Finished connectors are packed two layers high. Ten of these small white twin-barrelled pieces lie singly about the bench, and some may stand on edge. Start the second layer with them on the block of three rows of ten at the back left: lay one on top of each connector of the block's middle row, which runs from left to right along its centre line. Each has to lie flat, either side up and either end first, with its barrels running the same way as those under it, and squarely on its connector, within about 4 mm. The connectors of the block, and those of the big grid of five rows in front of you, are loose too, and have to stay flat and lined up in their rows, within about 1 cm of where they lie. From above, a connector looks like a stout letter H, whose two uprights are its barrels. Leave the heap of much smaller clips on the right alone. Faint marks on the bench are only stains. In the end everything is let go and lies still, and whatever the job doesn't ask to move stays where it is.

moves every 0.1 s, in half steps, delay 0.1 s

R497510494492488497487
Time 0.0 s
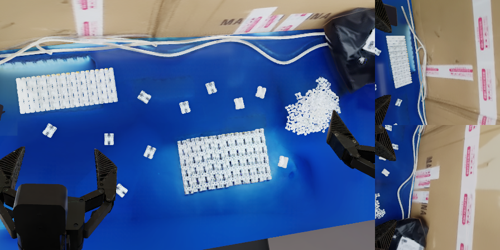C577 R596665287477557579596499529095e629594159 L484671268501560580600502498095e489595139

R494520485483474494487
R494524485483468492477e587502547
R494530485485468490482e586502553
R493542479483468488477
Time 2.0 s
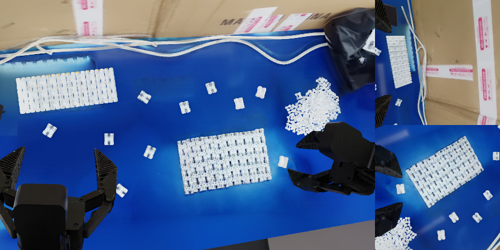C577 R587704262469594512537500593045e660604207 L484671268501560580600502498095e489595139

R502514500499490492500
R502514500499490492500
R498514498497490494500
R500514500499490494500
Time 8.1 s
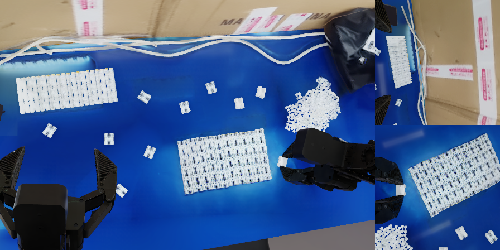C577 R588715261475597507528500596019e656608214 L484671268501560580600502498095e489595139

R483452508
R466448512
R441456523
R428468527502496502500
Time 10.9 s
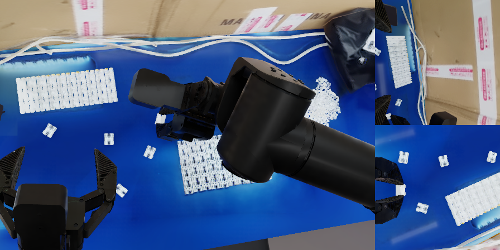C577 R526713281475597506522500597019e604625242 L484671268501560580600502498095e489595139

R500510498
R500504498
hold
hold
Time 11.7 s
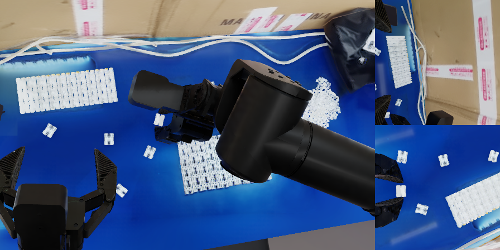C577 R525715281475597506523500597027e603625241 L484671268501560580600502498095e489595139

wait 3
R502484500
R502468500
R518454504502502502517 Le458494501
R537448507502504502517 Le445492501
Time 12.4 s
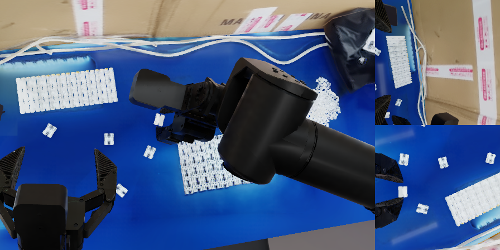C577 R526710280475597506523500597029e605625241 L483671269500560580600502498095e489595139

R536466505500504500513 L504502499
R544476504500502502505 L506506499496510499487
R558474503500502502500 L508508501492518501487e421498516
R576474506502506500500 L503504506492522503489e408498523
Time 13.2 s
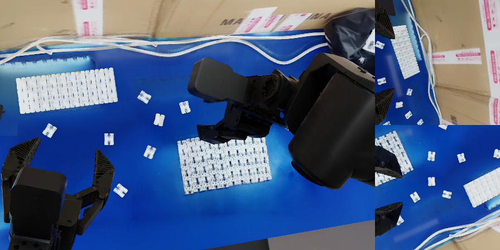C577 R544698282472596508527500596043e623623240 L487674268515566573598501479077e471595143

R552488501 L509504511498514502500
R551490498500504500500 L509506511498514504486
R563486498 L517512508493520505487
R576484504500504502500 L519512512493524505490
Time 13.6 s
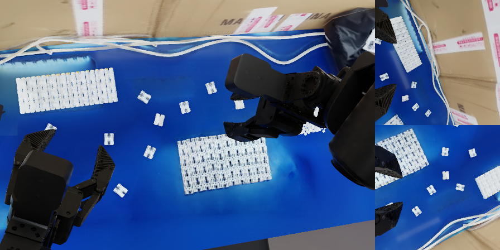C577 R556695283472596509529500596043e634620237 L490676269524569568594501466065e464598147

R550492500 L511506511496516503500
R555494499 L511508509495516505486
R563488498500504502500 L519514508493522505487
R578486504 L521516513493524505490
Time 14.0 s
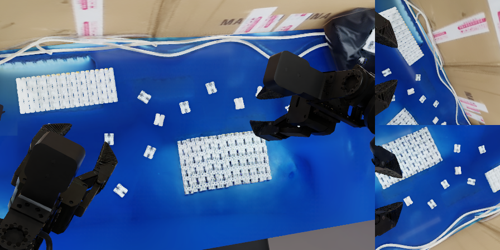C577 R567692283471595510531500595043e644616233 L494678270531573561589501454052e456600154

R553494497 L511508511497516506500
R553492499498504500500 L511508509497516506500
R563488500 L517516506493522505500
R580488502500504500500 L517518510495524507500
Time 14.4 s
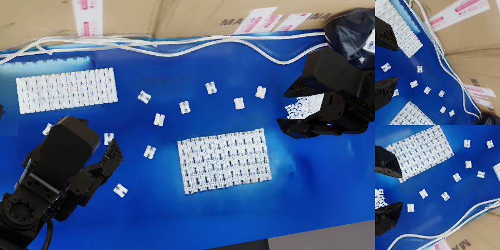C577 R579689284470595510533500594043e653610228 L498681271538576553581500442046e450602162

R555494497 L507512511497516508500
R555496497500504498500 L509512507497516508500
R561490498500504502500 L513516508495522507500
R579488500 L515520510495524509500
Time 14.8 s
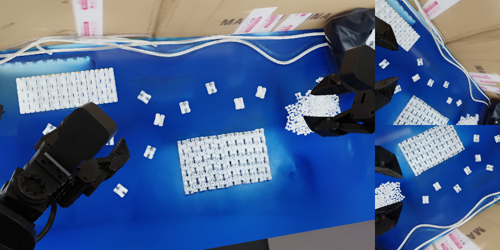C577 R590687285469594512535500594043e660604223 L502684273542579544572500431046e445604171

R557496495 L503512510497514508500
R555496497500504500500e520474466 L507512507497516508500
R565494498500506502500e524468457 L509520505495520509500
R583494496500508500500 L511522509497524510500
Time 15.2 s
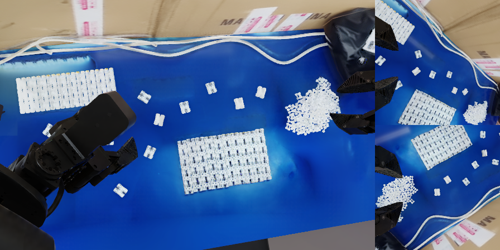C577 R601684286468594513537500593043e666597217 L507687274545582535562500422046e442606181

R557500493 L501514508499516508500
R527506491 L505520511496520512500
R505504493 L515530510494530515500
L520532517496536516500
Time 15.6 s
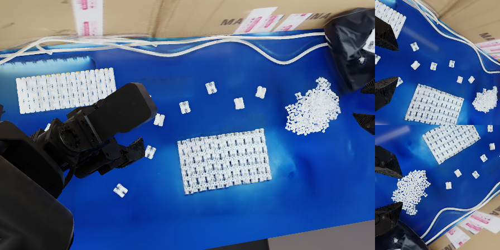C577 R610684286469594514539499592043e669592212 L511690275546585525548500412046e442609192

L520534517496536516500
L518536516498536516500
L516536516498536516500
L512538514498534516500
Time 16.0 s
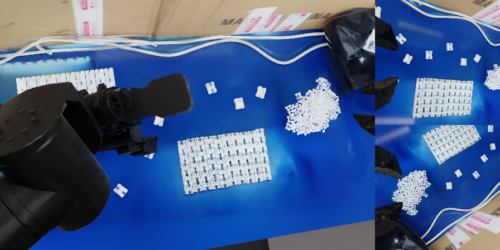C577 R610684286469594514539500592043e669592212 L519697277542590509522500402046e445612209

L510536515500532516500
L497526510501518510500
L491524509501516508500
L489528507500518512500
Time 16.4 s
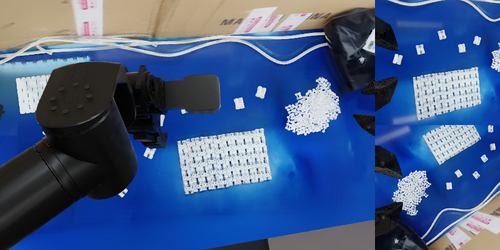C577 R610684285469594514539500592043e669592212 L525702279536593500501500400046e449613220

L493526507503516510500
L489520505501510506500
L482520502499508506500
L481520504501510506500
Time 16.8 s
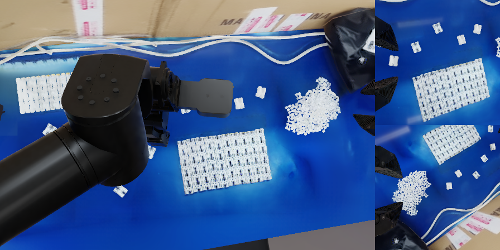C577 R610684285469594514539500592043e669592212 L527705280531595496488500401046e453614226

L481522504503512508500
L483522504501512508500
L484522502501510506500
L479516503
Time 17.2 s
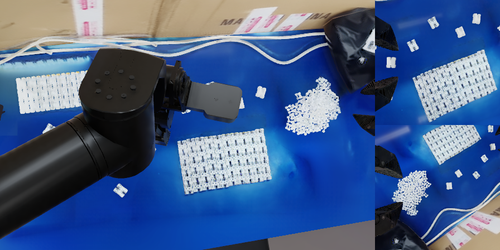C577 R610684285469594514539500592043e669592212 L528707281527596494477500403046e455614230

L478512499
L478508501
L476508501
L476508501
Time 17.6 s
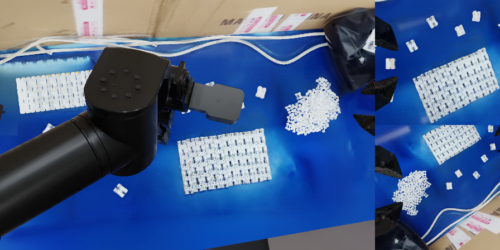C577 R610684285469594514539500592043e669592212 L528708281526596494476500403046e456614230

L484506500
L492504499
L494502499
L496502499
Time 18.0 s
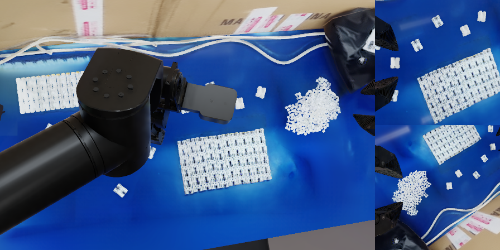C577 R610684285469594514539500592043e669592212 L526709281525597494477500403046e454613230

hold
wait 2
L498506500500500500495
L498512502500500500495
L498512500
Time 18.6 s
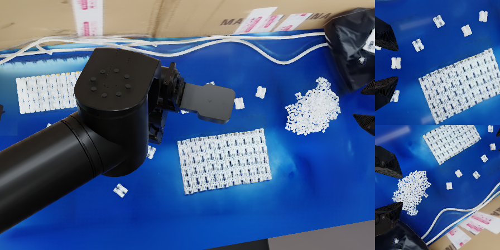C577 R610684285469594514539500592043e669592212 L525710281525597495477500403044e454613230

L502512500
L502514498
L500512498
L501514496
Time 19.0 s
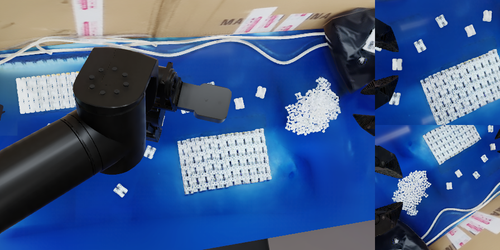C577 R610684285469594514539500592043e669592212 L525712282525597495477501403041e455614230

L502514498
L502512496
L502510498
L502512496
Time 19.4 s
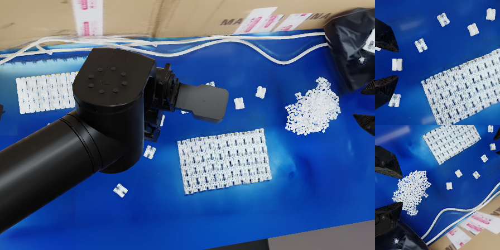C577 R610684285469594514539500592043e669592212 L524714282525597495477501403041e456614230

L502510496
L503506494
L504504497
L504506497
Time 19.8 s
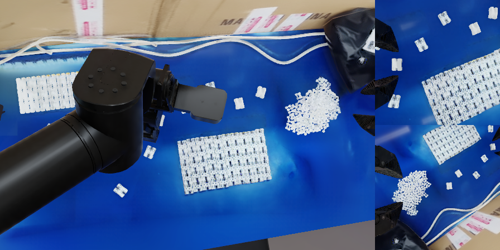C577 R610684285469594514539500592043e669592212 L524716282525597495477501403041e456614230

L502506496
L502504496
L502504496
L504506497
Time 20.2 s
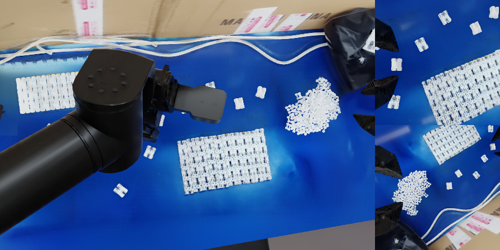C577 R610684285469594514539500592043e669592212 L524716282525597495477501403041e457614230

L500500500
L500500500
L500498500
hold
hold
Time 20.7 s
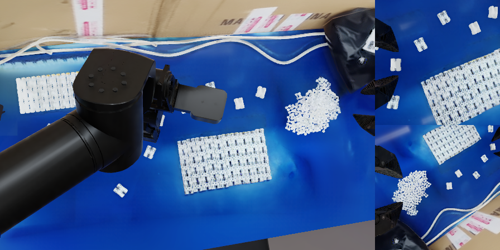C577 R610684285469594514539500592043e669592212 L525716282525597494477500403041e457614230

hold
L500494498
L502488496
L502492498
hold
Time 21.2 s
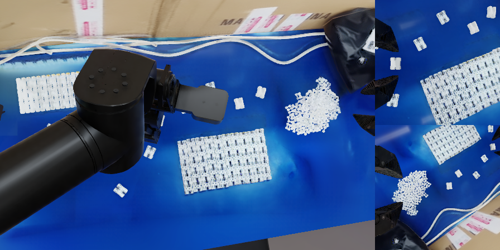C577 R610684285469594514539500592043e669592212 L525715281525597494477500403041e456614230

hold
hold
L498500500500500500471
L498500500500500500471
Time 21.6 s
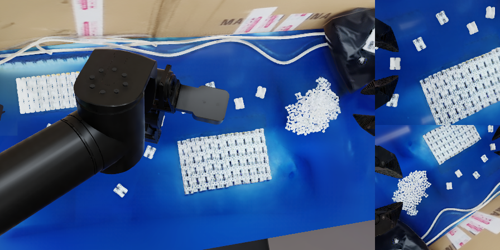C577 R610684285469594514539500592043e669592212 L525715282525597494477500403038e456614230

L500500500500500500478
L502500500500500500492
L502500498500500500494
L502500498500500500494
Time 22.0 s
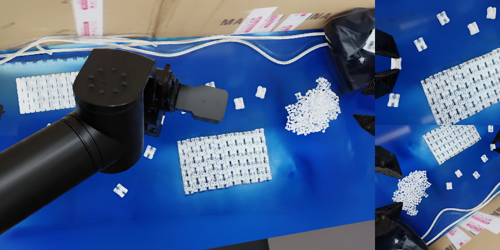C577 R610684285469594514539500592043e669592212 L525715282525597494477500403019e456614230

L502500498500500500494
L500500500500500500504
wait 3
L500482500
L500464500
L486456514502492500500
L470458526502482500500
L453470536500476500500
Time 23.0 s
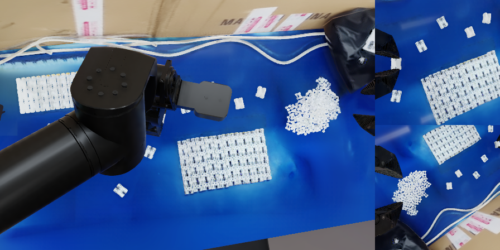C577 R610684285469594514539500592043e669592212 L523708282525597495481500402019e454613229

L445482539500476500500
L454490530500482500500
L454498528500484500500
L454502530500482500500
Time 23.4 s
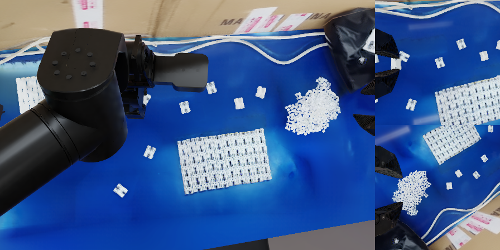C577 R610684285469594514539500592043e669592212 L515705289526597499495500400019e450611228

L452504530500482502500
L467502520500488500500
L476508515500490500500
L478512513500490500500
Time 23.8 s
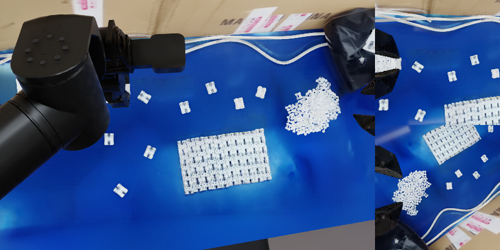C577 R610684285469594514539500592043e669592212 L507705294526597501505500400019e449611228

L480512512500490500500
L485508510500492500500
L489508509500494500500
L489508509500494500500
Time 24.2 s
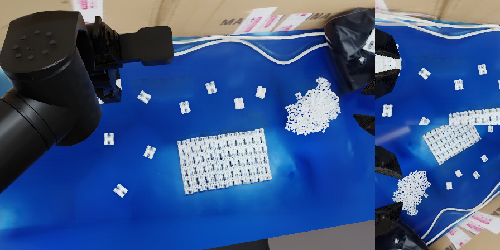C577 R610684285469594514539500592043e669592212 L504707296526597503511500401019e449611227

L489508507500494500500
L489506507500494500500
L493504505
L498502504
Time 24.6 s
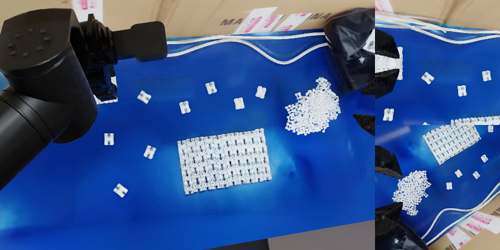C577 R610684285469594514539500592043e669592212 L502709298525597504515500401019e450611227

hold
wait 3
L500504502
L500510500
L500512500
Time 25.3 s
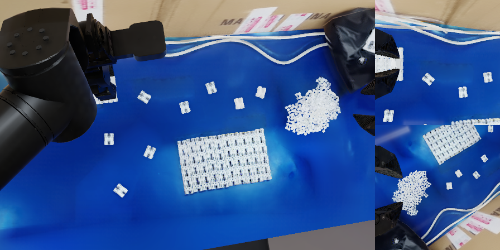C577 R610684285469594514539500592043e669592212 L501709298525597504515500401019e450611227

L502514498
L502514496
L501512496
L501508496
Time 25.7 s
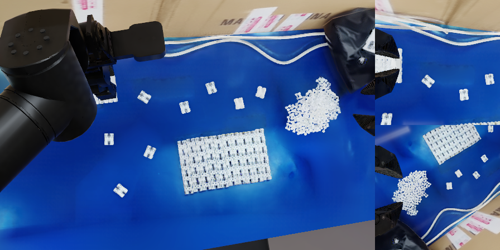C577 R610684285469594514539500592043e669592212 L501711299525597505516501401019e451612228

L501504496
L503502494
L501502494
L501502496
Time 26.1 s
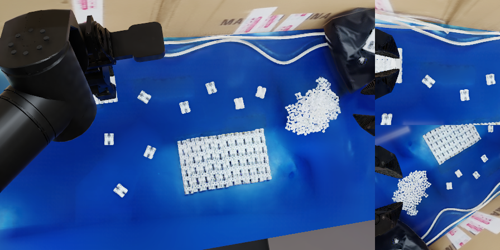C577 R610684285469594514539500592043e669592212 L501712298526597504516500401019e451612228

hold
hold
hold
L500500500500500500514
L500500500500500500510
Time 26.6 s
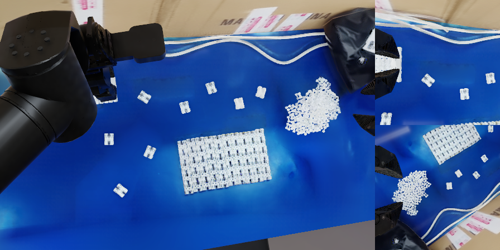C577 R610684285469594514539500592043e669592212 L502712298526597504516500401020e452612228

L500500500500500500507
hold
hold
hold
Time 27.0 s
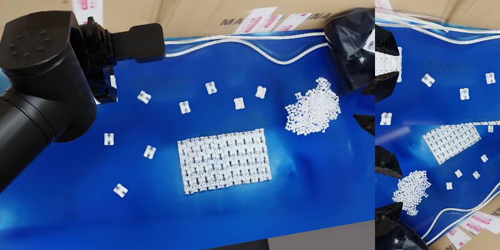C577 R610684285469594514539500592043e669592212 L502712298526597504516500401028e451612227

hold
L500484500
L500468500
L526456501501506494512
L552452505503514490512
L568462507503516490509
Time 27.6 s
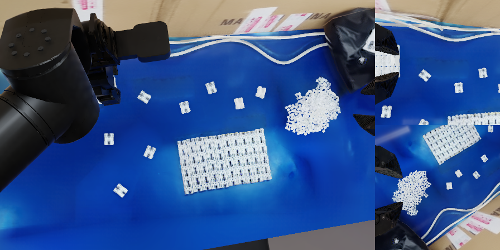C577 R610684285469594514539500592043e669592212 L505706297528596503513499401033e450611227

L572476505503514490500
L578482504501512490500
L550488502501508494500
L550490504501508496500
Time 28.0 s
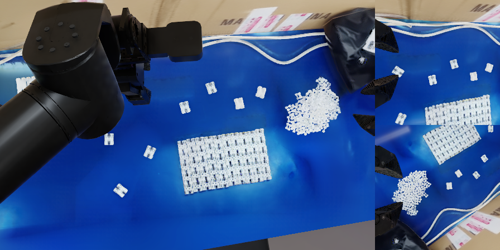C577 R610684285469594514539500592043e669592212 L519702297534594501503500400039e454613230

L562494504501510494500
L578492504501512492500
L548496502501508496500
L548496502501508494500
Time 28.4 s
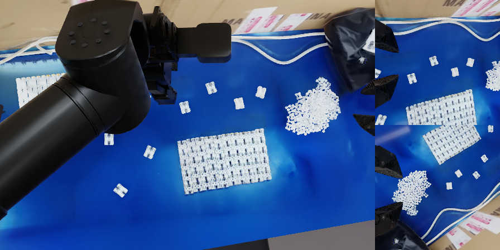C577 R610684285469594514539500592043e669592212 L531701297538592498497500400039e459614233

L560498504501508494500
L576496502501510492500
L552496503501508496500
L548500504501508496500
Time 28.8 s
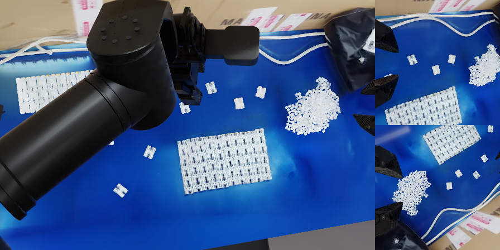C577 R610684285469594514539500592043e669592212 L543700297542591496491500400039e465616236

L562504506501510494500
L576504502499512492500
L548502502499508496500
L546504504499506496500
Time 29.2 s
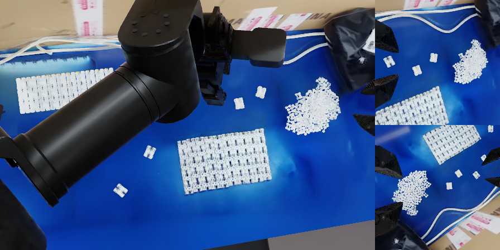C577 R610684285469594514539500592043e669592212 L555701297545589493484500401039e473617240

L560510504499510494500
L570510501499512492500
L546508502501506496500
L532514502501506496500
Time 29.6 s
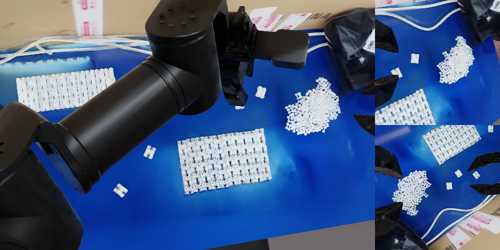C577 R610684285469594514539500592043e669592212 L566703296548587489478500403039e482617243

L530520502499508496500
L526520503499506496500e529488524
L522514505501504496500e521486523
L511512505500504500500
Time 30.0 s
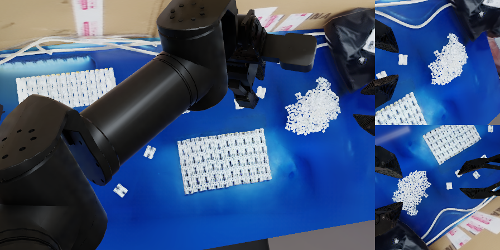C577 R610684285469594514539500592043e669592212 L572707296551585486473500404039e487616246

L514508504500504500500
L514506504500504498500
L514506504
L512508504500502498500
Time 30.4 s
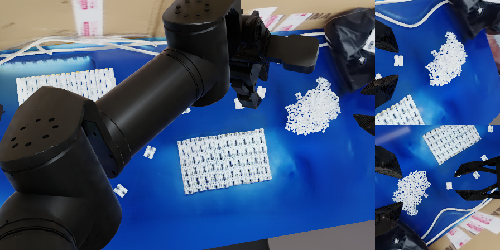C577 R610684285469594514539500592043e669592212 L574709296551584484471500404039e491615248

L514506504
L506502503
L504498502e503492510
L502498502e501492510
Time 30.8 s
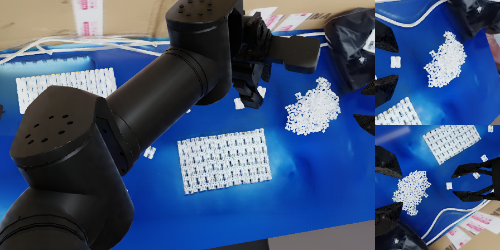C577 R610684285469594514539500592043e669592212 L576711296552584484470500405039e494614249

L495500505
L497498506
L499498504
L499498504
hold
